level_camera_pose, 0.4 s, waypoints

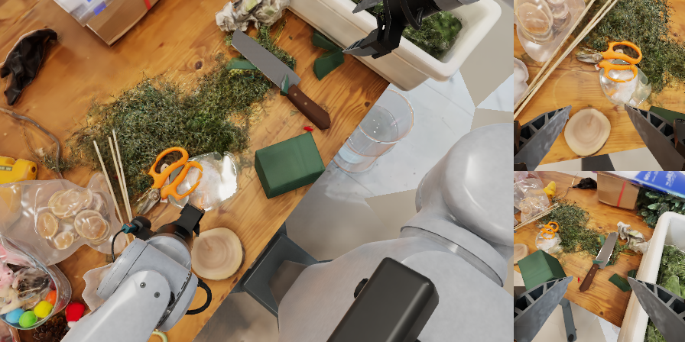R 171 509 377, -53 83 15, 27 0 96, 82. L -140 663 42, -8 95 32, 56 -22 80, 83. Camera 765, 1 97 23, 100 -1 0
R543627344447583515527500596082 L465666260492595532556478580083

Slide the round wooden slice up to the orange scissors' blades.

L485670244500600500566500575083
